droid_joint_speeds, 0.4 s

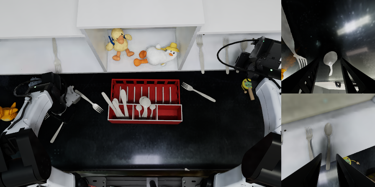R joints -17 108 82 -25 1 3, 477 -401 141, 59 -21 -78, -35 -94 -1, 32. L joints 13 107 65 -55 -8 41, 280 335 15, -14 10 -98, -48 -88 -2, 50. Camera 147 -3 848, 27 2 -96, 0 -100 -2

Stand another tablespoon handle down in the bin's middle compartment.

[0.00, 0.00, 0.00, 0.00, 0.00, 0.00, 0.65, 0.00, 0.01, 0.01, -0.01, 0.01, 0.00, 0.62]
